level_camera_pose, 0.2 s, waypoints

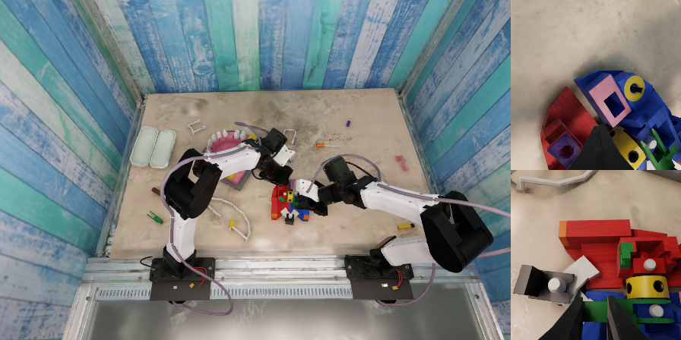R 122 862 368, -72 70 4, 6 0 100, 17. L 89 879 459, 51 86 -2, 71 -43 -55, 0. Camera 924, -2 86 50, 100 2 0
R531715342428570504506500600017 L522720365551586498571457445000

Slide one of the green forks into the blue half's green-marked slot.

R531715342428570504506500600003 L521721364549587498573458446000
